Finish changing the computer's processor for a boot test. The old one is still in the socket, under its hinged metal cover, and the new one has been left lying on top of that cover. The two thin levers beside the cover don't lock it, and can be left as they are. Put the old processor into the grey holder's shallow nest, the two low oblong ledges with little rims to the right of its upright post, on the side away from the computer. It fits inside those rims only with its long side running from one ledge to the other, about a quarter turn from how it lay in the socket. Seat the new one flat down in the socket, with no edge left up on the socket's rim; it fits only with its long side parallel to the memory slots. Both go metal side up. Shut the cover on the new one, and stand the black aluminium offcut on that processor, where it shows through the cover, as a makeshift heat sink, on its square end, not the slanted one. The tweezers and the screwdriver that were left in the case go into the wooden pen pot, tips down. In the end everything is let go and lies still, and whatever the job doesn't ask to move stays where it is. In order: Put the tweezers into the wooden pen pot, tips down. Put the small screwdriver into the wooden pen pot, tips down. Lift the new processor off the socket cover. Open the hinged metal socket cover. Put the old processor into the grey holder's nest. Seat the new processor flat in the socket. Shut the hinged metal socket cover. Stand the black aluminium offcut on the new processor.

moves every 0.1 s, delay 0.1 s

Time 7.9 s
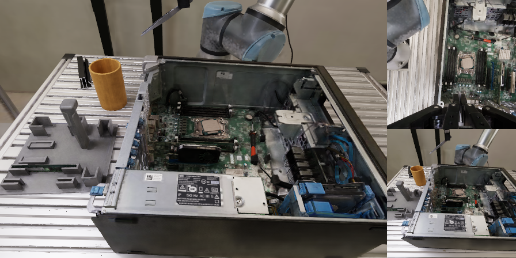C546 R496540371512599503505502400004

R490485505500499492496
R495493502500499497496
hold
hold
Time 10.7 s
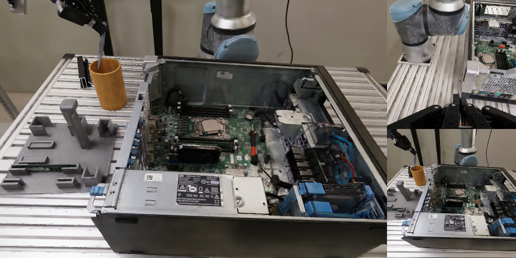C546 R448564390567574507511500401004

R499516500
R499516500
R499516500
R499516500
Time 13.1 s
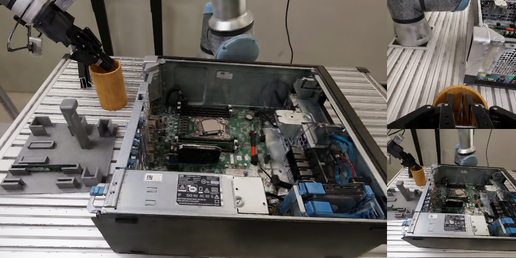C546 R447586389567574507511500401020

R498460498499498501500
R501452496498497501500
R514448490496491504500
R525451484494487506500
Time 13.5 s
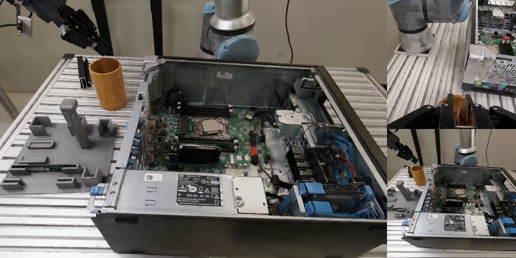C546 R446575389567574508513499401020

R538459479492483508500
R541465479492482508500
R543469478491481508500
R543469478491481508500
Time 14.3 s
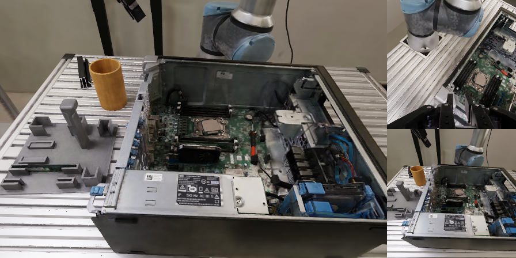C546 R475547374545588516556486418020

R540470479491482508500
R538471480492484508500
R531477483494486507500
R526481486495489505500
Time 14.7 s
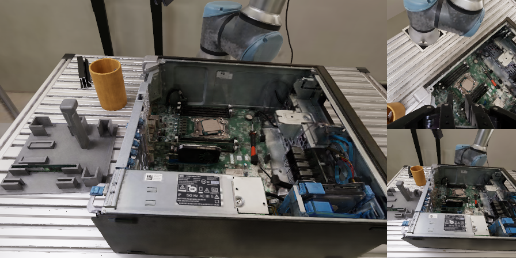C546 R489537367533593515573485433020

R513490492497494503500
R506495496498497501500
hold
hold
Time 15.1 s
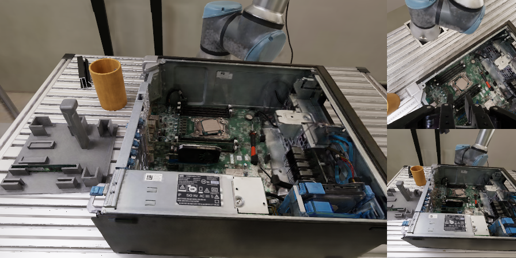C546 R494533364529595514578485440020

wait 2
R500502498
R501510493500498501500
R503522484499496503500
R507535476499493504500
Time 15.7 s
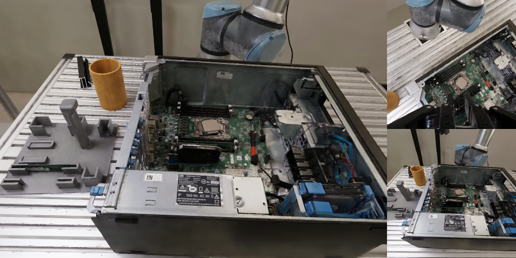C546 R494535363528595513579485441020

R511544469498491505500
R517552465497489505500
R524558463496488506500
R532563464495488506500
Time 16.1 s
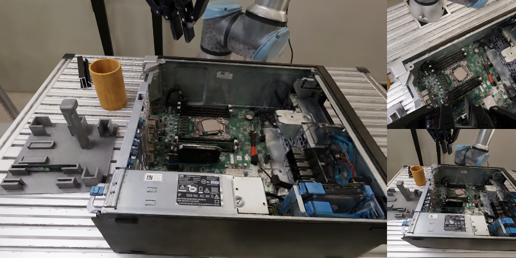C546 R498551352520597513586489451020

R540565466495487506500
R546566471495487506500
R551564477494486506500
R553560484494487505500
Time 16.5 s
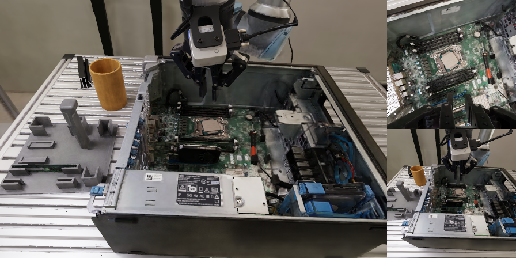C546 R513574340511599509594493466020

R554555491494487504500
R551549497495489503500
R546542502495490503500
R538534504495492502500
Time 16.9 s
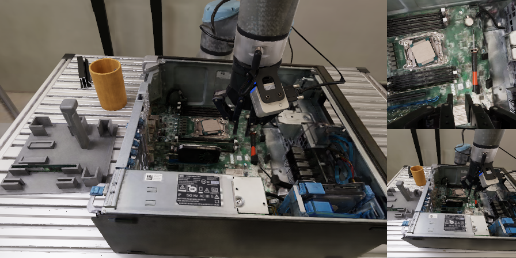C546 R532593337505600502598496481020

R529525505496494501500
R518515504498496501500
R508507502
R502503501
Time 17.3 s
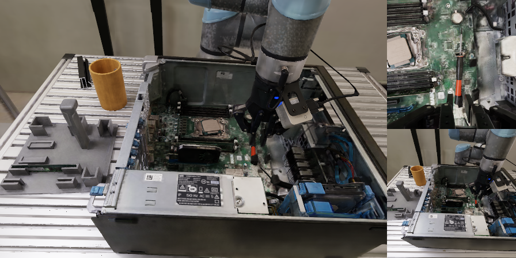C546 R541601339503600498599496489020

hold
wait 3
R500505500
R500510499500501500500
R501514499
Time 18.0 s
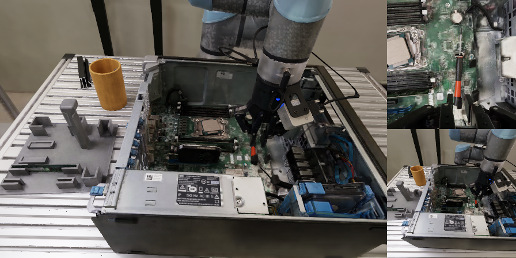C546 R541602339503600498599497489020

R501514499500502500500
R501514499
R501514499
R501514499
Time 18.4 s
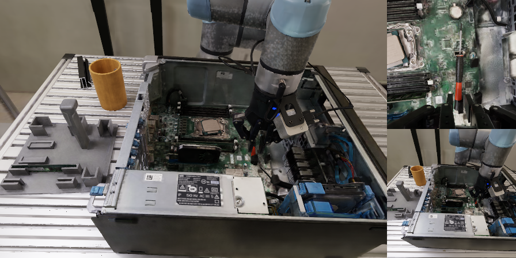C546 R541606338503600498599497487020

R501513500
R500510500
R501508500
R501505500
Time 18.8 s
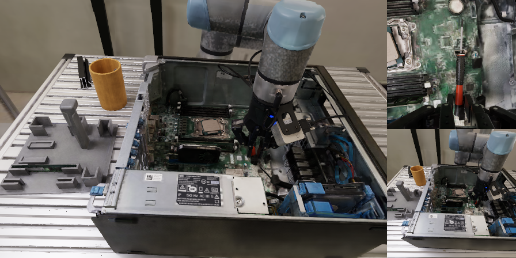C546 R542611338503600498599497487020

R501504500
R500502500500501500480
R500501500500501500480
R500500500500500500481
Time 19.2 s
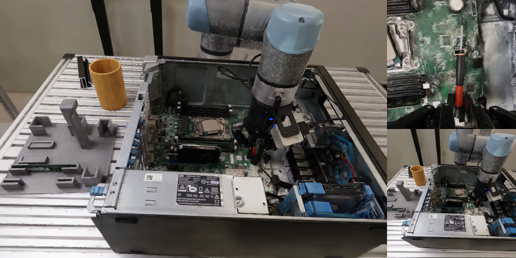C546 R542612338503600498599497487015

R500500500500500500488
R500500500500500500488
R500500500500500500488
hold
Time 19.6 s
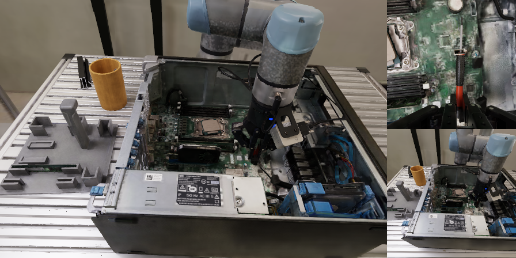C546 R542612338503600498599497486011

hold
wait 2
R500497501
R500494501
R498483499
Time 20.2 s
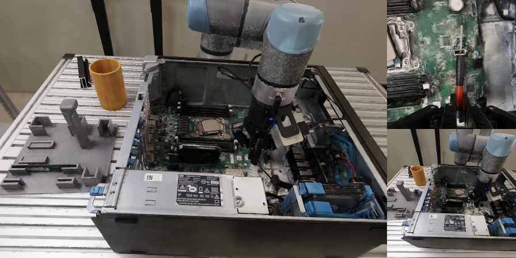C546 R542612338503600498599497487011

R497474497
R494459494
R493452494
R487444496497499499490
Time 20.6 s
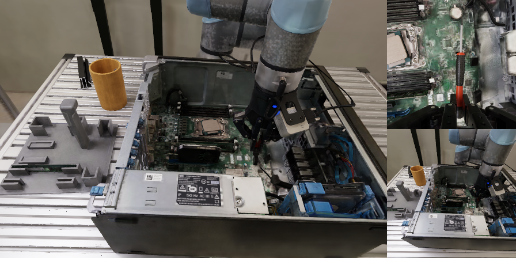C546 R541602338503600498599497487011

R484442499495497498490
R475444507490494497490
R470449512486491496490
R465458518483489495490
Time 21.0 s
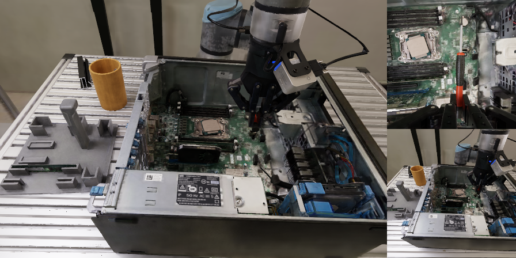C546 R534582338506599491599493492011

R466463519483488495490
R466465520482488495490
R466465521482489495490
R465465520482489494490
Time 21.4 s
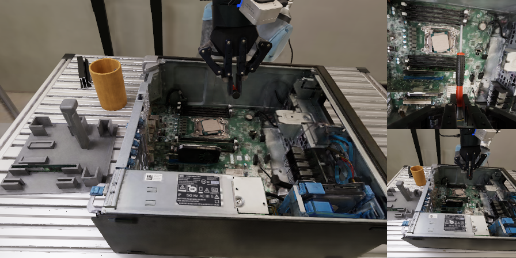C546 R522569345516595471599486509011

R465465520482489495490
R465464520482488495490
R465463520482488496490
R464463520482488495490
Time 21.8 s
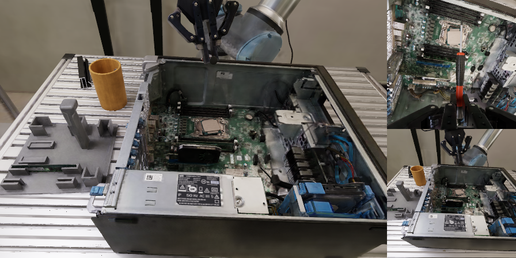C546 R511558351526586456596483523011

R465464520482489495490
R466466519483489495490
R468468518484490496490
R474473515487491497490
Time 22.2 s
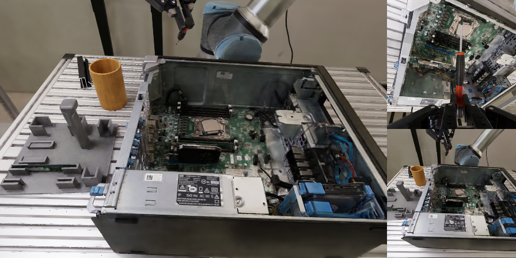C546 R497544359541571443589484543011

R478478513489493497490
R489488507494496498490
R494495503497499499490
hold
